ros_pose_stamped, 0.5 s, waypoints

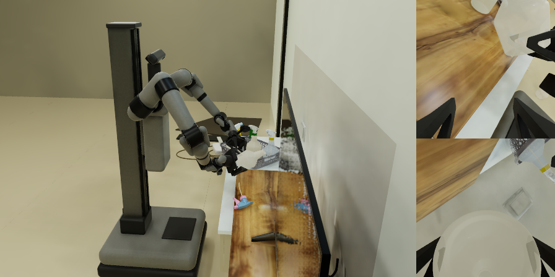R 440 90 120, 73 61 -31, -33 71 62, 82. L 422 246 122, 34 -84 -42, -71 -53 47, 58. Base. Camera 454 -1679 892, -10 93 -34, 99 11 0
right_pose: {position: {x: 0.4398, y: 0.0897, z: 0.1202}, orientation: {x: 0.004, y: 0.811, z: 0.379, w: 0.446}}
right_gripper: {position: 0.0824}
left_pose: {position: {x: 0.4220, y: 0.2460, z: 0.1216}, orientation: {x: 0.800, y: -0.266, z: 0.350, w: 0.408}}
left_gripper: {position: 0.0582}
base: {forward: 0.0000, left: 0.0000, turn_left: 0.000}

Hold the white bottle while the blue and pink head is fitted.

right_pose: {position: {x: 0.4288, y: 0.1112, z: 0.1204}, orientation: {x: -0.058, y: 0.751, z: 0.394, w: 0.527}}
right_gripper: {position: 0.0413}
left_pose: {position: {x: 0.4590, y: 0.2017, z: 0.1705}, orientation: {x: 0.787, y: -0.287, z: 0.282, w: 0.468}}
left_gripper: {position: 0.0587}
